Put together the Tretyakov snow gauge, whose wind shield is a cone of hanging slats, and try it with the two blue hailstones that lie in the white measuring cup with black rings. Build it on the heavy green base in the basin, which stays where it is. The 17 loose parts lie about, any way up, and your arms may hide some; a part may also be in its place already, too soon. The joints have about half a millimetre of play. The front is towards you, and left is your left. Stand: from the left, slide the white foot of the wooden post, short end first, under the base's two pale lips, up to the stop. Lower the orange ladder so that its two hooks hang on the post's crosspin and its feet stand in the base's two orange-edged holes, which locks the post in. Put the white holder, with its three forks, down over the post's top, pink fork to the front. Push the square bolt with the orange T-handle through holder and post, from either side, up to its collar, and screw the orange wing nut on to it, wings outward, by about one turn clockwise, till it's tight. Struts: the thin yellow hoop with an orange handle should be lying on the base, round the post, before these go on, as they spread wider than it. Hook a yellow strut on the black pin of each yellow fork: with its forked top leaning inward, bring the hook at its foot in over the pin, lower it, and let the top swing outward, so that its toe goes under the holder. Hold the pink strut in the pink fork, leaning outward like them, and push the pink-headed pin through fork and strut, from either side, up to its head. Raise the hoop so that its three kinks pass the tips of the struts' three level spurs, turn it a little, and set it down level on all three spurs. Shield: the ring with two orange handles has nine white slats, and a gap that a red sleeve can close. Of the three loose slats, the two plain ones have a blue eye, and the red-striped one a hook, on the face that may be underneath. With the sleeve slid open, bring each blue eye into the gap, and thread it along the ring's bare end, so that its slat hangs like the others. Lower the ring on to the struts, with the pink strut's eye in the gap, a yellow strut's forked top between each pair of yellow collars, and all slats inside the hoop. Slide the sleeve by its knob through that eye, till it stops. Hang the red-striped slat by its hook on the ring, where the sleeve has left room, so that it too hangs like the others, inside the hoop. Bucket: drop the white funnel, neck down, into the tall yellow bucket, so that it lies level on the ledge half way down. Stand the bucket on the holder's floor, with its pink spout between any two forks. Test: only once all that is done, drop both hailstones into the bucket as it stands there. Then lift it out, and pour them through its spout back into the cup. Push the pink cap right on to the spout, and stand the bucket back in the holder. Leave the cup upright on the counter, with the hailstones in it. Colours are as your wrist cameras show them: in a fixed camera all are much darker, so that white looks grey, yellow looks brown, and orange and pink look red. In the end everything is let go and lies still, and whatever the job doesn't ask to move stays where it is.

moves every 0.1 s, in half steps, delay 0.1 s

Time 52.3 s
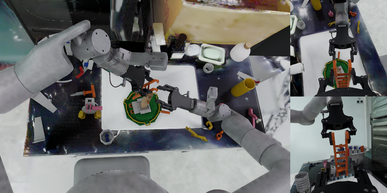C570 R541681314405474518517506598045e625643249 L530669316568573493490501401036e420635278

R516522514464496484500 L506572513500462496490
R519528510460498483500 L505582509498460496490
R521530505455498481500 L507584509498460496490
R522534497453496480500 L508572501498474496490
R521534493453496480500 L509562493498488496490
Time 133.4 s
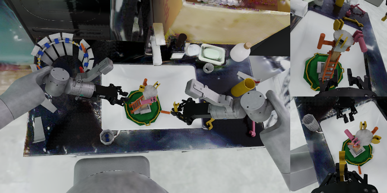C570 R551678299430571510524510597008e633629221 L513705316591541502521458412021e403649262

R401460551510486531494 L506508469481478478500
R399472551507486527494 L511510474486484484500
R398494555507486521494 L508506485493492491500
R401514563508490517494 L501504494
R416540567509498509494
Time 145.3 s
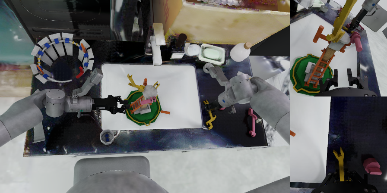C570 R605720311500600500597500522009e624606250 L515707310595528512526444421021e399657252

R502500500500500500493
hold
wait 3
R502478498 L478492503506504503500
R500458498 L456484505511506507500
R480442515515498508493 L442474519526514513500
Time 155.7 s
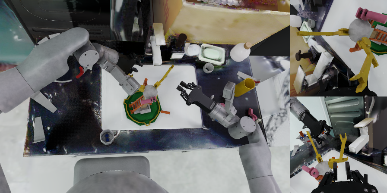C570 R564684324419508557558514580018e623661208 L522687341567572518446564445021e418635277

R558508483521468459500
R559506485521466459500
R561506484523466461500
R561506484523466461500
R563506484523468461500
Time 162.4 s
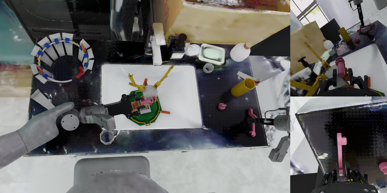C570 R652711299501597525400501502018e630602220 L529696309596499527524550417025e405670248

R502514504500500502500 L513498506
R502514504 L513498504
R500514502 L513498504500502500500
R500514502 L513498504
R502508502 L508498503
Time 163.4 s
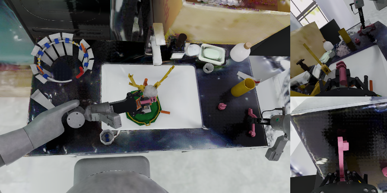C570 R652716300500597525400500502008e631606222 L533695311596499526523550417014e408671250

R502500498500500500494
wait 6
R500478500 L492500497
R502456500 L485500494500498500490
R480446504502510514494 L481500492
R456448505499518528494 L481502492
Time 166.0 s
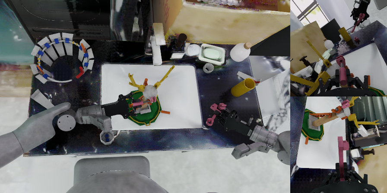C570 R596691301426539554496417555008e630603219 L525695309596499527524550417015e403668246

R421484494496526549494
R419484494496526549494
R419484496496526549494
R419482496496524551494
R419482494496524551494
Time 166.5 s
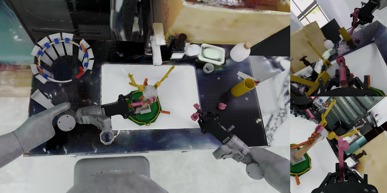C570 R577686300431509572545427552008e632609221 L525695309596499527524550417015e403668246

R419482496494526551494
R417482496494526553494
R417482494496526553494
R417482494496526553494
R421482496496524551494
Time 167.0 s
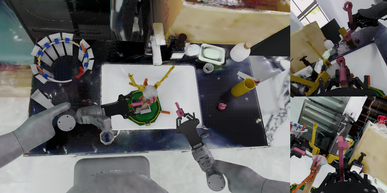C570 R558681300454484587583458536008e633629225 L525695309596499527524550417015e403668246

R423482495496524549494
R435486498497520539494
R443490499498516531494e460610473
R465504508501514512494e465584462
R483526510500512498494
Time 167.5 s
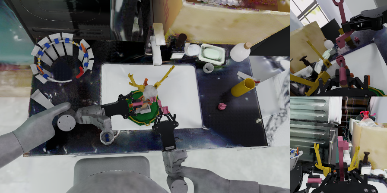C570 R543678301478473594597487519008e626656226 L525695309596499527524550417015e403668246

R493520507500506496494
R496502502
hold
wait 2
R500502504
R499506506
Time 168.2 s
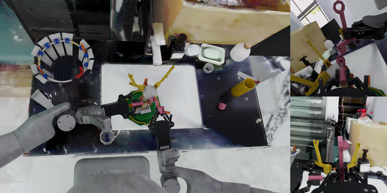C570 R541681301481474595598486515008e623663223 L525695309596499527524550417015e403668246

R499508508500502502494
R499506508e488522469
R499502506e487520461
R500510498
R496508497
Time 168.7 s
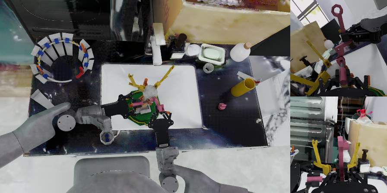C570 R541681303483473595598487514008e621665219 L525695309596499527524550417015e403668246

R494506497
R494506499e488514467
R494506499e487516461
R500508496
R496506497
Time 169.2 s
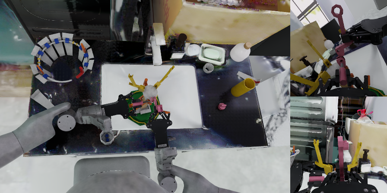C570 R540682303483473595598487514008e620667214 L525695309596499527524550417015e403668246

R498506498498500502494
R500502500499498504494e495502476
R502502500497496504494e497498474
R506504499497496506494
R504502500499494506494
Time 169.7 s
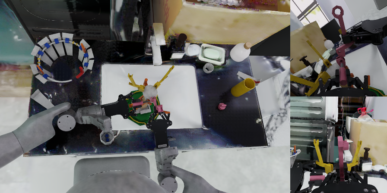C570 R540682303482474595598490516008e619668210 L525695309596499527524550417015e403668246

R504502501499494504494
R504500501499496504494e503494490
R502498502499496504494e500496486
R504502501499496504494
R504502501499494504494
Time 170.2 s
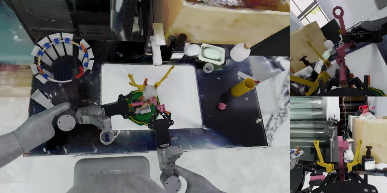C570 R541682303479474594598495520008e620666209 L525695309596499527524550417015e403668246

R504504503499494504494
R505504505499496504494
R505502505500496504494
R505500505500494504494
R502500504
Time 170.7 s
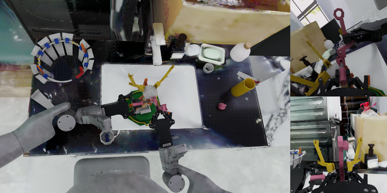C570 R542683304477475594597500524008e621665210 L525695309596499527524550417015e403668246

hold
hold
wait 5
R499506504
R499512508
R499514508
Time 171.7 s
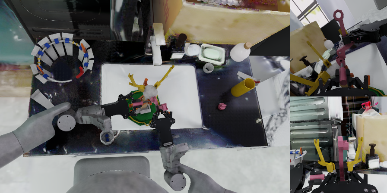C570 R542684304475475593597500526008e622664211 L525695309596499527524550417015e403668246

R497514506
R497512506
R497512504
R499514504498502500494
R498514502496502500494
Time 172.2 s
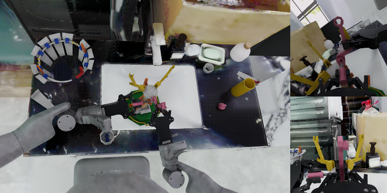C570 R542687306475474593597500525008e620666211 L525695309596499527524550417015e403668246

R498508502
R498504500
hold
hold
R500502500 L504500501500500502490
R502502500498498502494 L508500503500500504490
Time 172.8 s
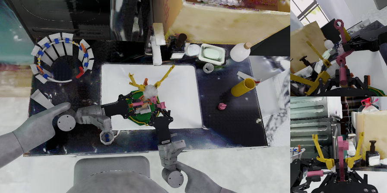C570 R541688306476476594597500525008e620667211 L525696309596499527524550417015e403668246

L511498505
L513496504502502504490
L508498503
L504498501
hold
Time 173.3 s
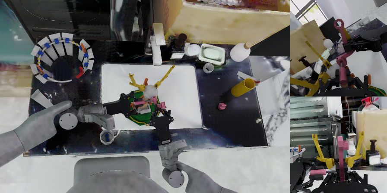C570 R542688307475476594597501526008e620667211 L527695310596502527522552417015e404668248

hold
hold
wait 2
L506500499
L510500501
L510498503
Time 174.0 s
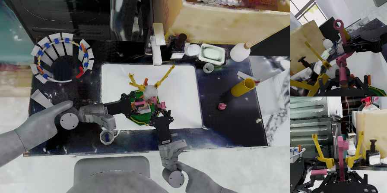C570 R542688306475476594597501526008e620667211 L528695309596502527522552417015e404668248

L508500503
L508500503517500504490
L508500503531500508490
L506500501535500510490
L504500500535500510490
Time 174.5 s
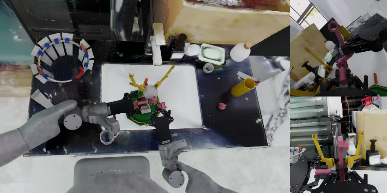C570 R542688306475476594597501526008e620667211 L530695310596502527520565427015e406669249

L504500500510500503490
L504502500488500498490
L506502499471500492490
L506502499460500489490
L504502500456500487490
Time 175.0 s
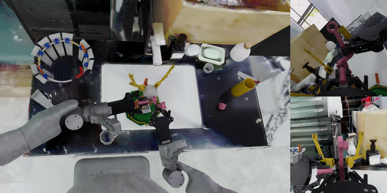C570 R542688306475476594597501526008e620667211 L531695311596502528521561424015e406669249

L502502500456500487490e506516487
L502502500460500489490e506516485
L502500500462500489490
L502502500492500497490
L502502500519500506490
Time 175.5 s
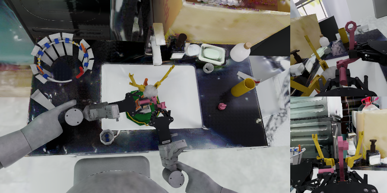C570 R542688306475476594597501526008e620667211 L532695311596501527525530408015e407672248

L500502500513500504490
hold
hold
hold
L504502500519500506490
L506502499536498512490
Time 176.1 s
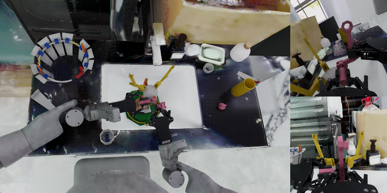C570 R542688306475476594597501526008e620667211 L532695311596502527524540411015e408672248

L506502499542498513490
L504502500544500513490
L504502500540502511490
L506502499533502510490
L506502499502500502490
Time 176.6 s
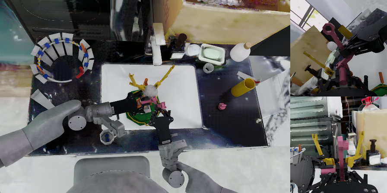C570 R542688306475476594597501526008e620667211 L533695311596502528518572433015e408671249

L506502499473500493490e507512491
L506502499462500489490e509516489
L504502500456500487490
L502502500460500489490
L502502498465500490490
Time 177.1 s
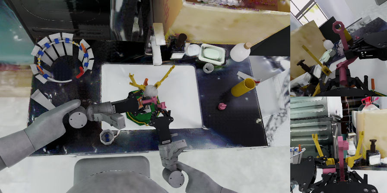C570 R542688306475476594597501526008e620667211 L534695311596502528523551417015e409673248

L502502498496500499490
L500502500525500507490
L500500500519500506490
L500502498
L500502498
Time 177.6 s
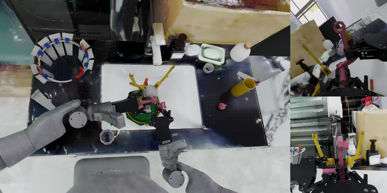C570 R542688306475476594597501526008e620667211 L534695311596502528523552417015e409673248

hold
R498500500500500500514 L500502498500500500514
R498500500500500500510 L500502498500500500510
R500500500500500500507 L500500500500500500507
hold
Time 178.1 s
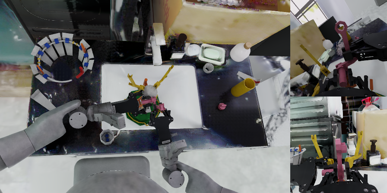C570 R542688306475476594597501526017e620667211 L535695311596502528523552418023e409673248

hold
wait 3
R504506485 L488500498
R508508471 L475498493
R516516452 L460500489
R521518441 L454500488
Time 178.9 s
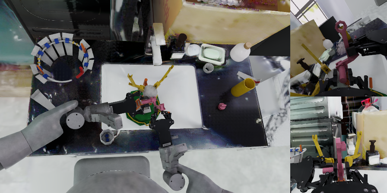C570 R543688303475475594597501526017e621664211 L531695310596502528522552418023e407672247

R534504466496486482508 L454502488
R546486494498470466508 L458500489
R542484513501462458505 L475500493
R532500518499462456500e536370562 L492500499
R529514523498464454500
